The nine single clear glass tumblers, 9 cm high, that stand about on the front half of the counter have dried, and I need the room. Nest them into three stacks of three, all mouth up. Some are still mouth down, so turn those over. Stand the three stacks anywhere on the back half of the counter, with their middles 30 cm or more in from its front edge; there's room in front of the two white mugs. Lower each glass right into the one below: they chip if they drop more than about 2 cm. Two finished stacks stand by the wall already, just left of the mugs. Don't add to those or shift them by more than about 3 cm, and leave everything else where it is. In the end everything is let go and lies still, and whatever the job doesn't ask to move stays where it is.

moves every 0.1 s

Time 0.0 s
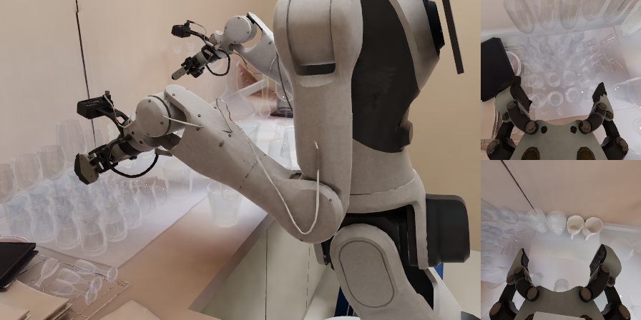C521 R449560596421558522527501596121e560576577 L421590476432559544554500584121e530584417

R502504496
R504507491500498499500
R508514484500494498500
R510518479500491497500e522499510
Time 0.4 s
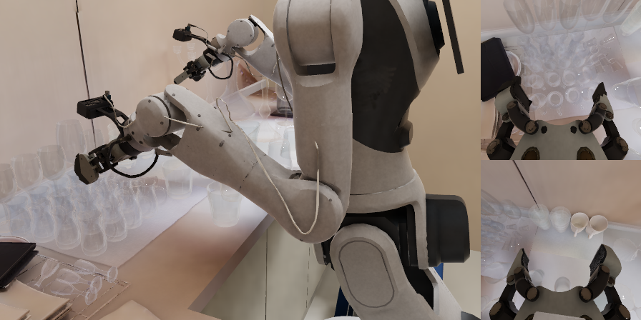C521 R451564591421559517522501598121e563577577 L421590476432559544554500584121e530584417

R512521478501490496495e525497514
R513521480502489496495
R513521479501488496494
R513520479501489496500
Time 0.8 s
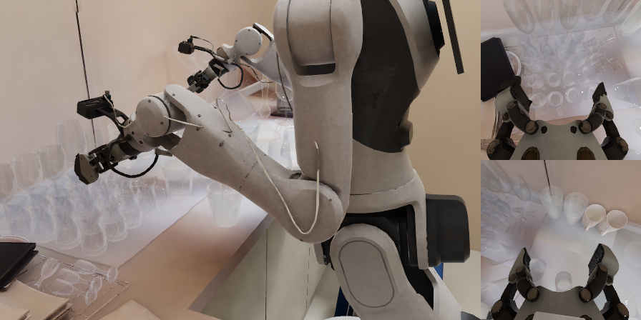C521 R456572582422563505505499600115e571576580 L421590476432559544554500584121e530584417

R512519479501489496500e519494511
R512520478500489496500e518492514
R513521480501489496500
R513521478501489496500
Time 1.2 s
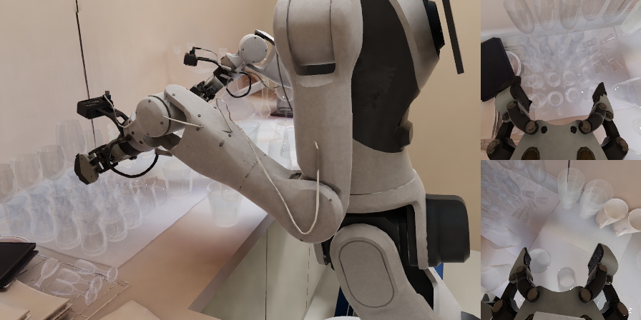C521 R460580573426567493489499599114e577575583 L421590476432559544554500584121e530584417

R513521477501489496500
R512520477501488496500e511493508
R512520478501489496500e510492510
R512520481501490496500
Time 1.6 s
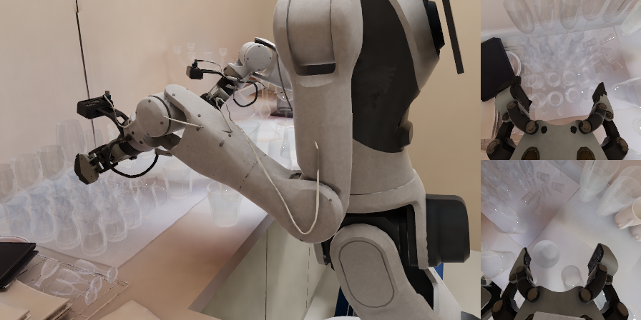C521 R465588563431571482473498596114e581573585 L421590476432559544554500584121e530584417

R508513487500493497500
R507511489500494498500
R507511489500494498500
R507512489500495497500
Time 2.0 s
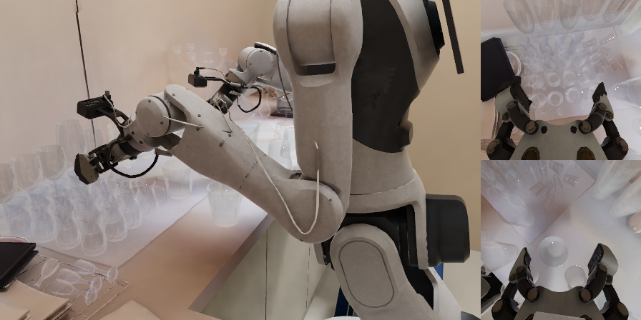C521 R468592558435572476464499593114e582573586 L421590476432559544554500584121e530584417

R505510491500496498500e502495506
R503506495e502494507
R503504498501498499500
R502504497501497499500
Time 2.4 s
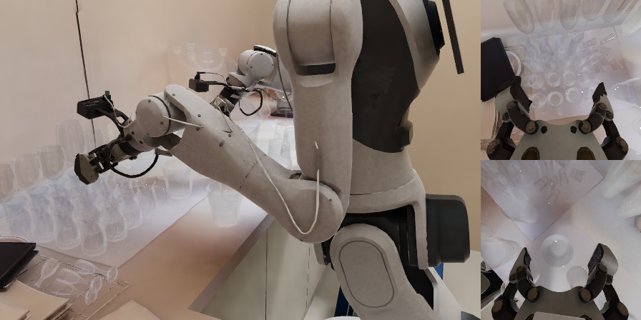C521 R469594556438574473460499592114e582571587 L421590476432559544554500584121e530584417

R503505495500497499500
R503505495500498499500
R503505495500497499500
R503505495500497499500
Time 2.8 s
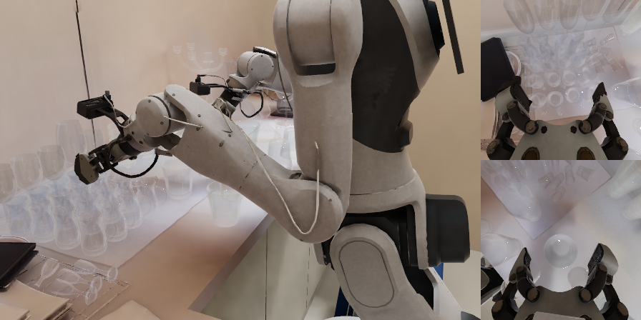C521 R470596554440574471456499590114e582571587 L421590476432559544554500584121e530584417

R501503498
hold
hold
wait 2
R501509501
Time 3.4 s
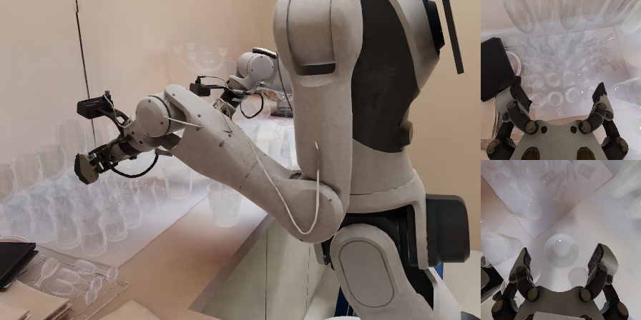C521 R470597553440574471456500590114e583571587 L421590476432559544554500584121e530584417

R502516502
R503515502
R502512501
R501512501
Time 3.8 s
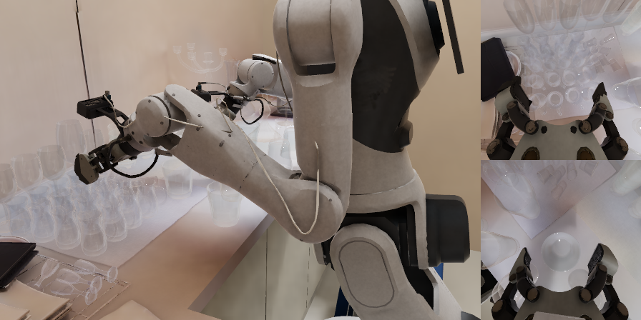C521 R470602554440574471456500590114e584572587 L421590476432559544554500584121e530584417

R501513500
R501511500
R501509500
R501509500
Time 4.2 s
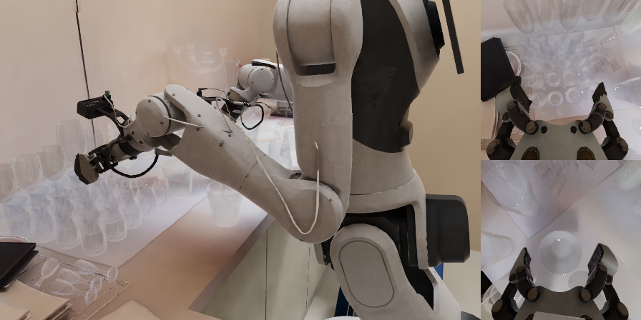C521 R471606554440574471456500590114e585572586 L421590476432559544554500584121e530584417

R501508499
R500508499
R500505499500500500460
R501503500500500500460
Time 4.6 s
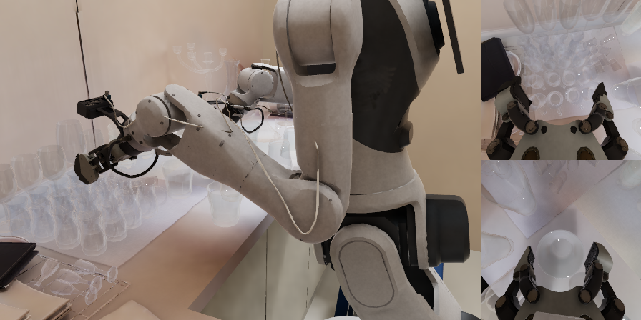C521 R471608554440574471456500590097e585573586 L421590476432559544554500584121e530584417

R501502500500500500462
R501501500500500500471
R501501500500500499471
R501501500500500499471
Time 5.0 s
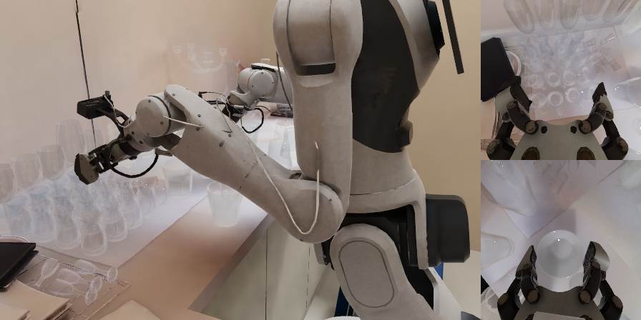C521 R471608554440574470456500590093e585573585 L421590476432559544554500584121e530584417

hold
hold
R500496500 L506500501500501500500
R500491500 L511500502499502500500
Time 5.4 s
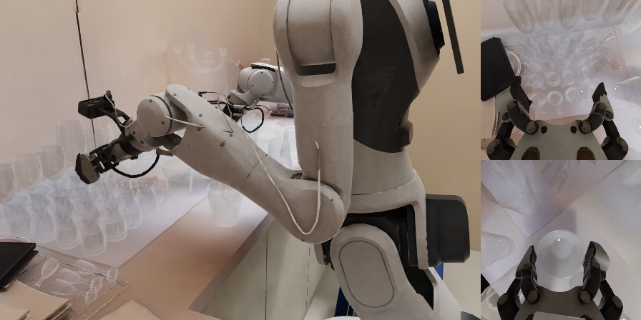C521 R471608554441575471456500590093e585572586 L422589477433559544555500584121e530584416

R499486502 L520501504497509499500
R496482504 L526502504496515499500
R494484509 L527502502495517499495
R494487512 L527503501494517499495
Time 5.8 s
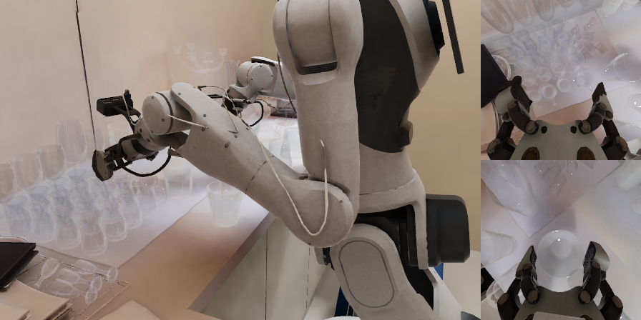C521 R471603556441575470455501589093e584572587 L433590479444563554572503570118e532583409

R493490516 L526502501494517499494
R492492520 L527503502494517499500
R491493521 L527502502494517499500
R491493522 L527502502494517499500e488487471
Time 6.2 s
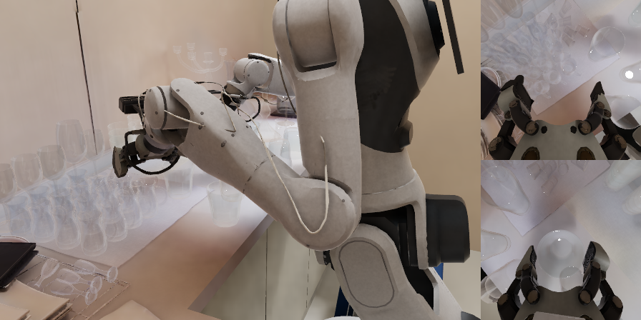C521 R469602563442575470455501589093e583570589 L445591481460568562587507549114e530580401

R492494522 L526502502494517499500e485485468
R492494522 L528503503494518499500
R491494521 L528504503494518499500
R490494521 L527503503495518499500e480482474
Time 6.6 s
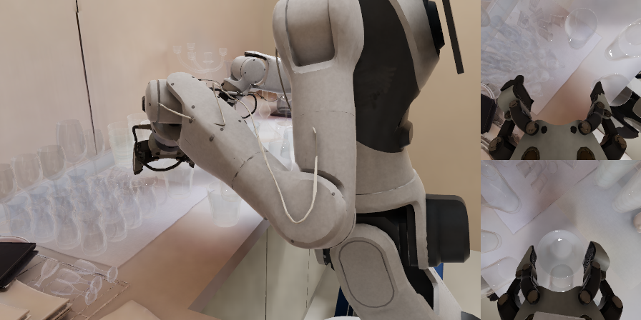C521 R466602571442576470455501589093e581568590 L457592482478574564597508524114e524574391

R491494521 L527503503495518499500e475478472
R491494521 L527503503494518500500
R491495521 L527502504494518499500
R491495521 L527503503494518499500e471478483
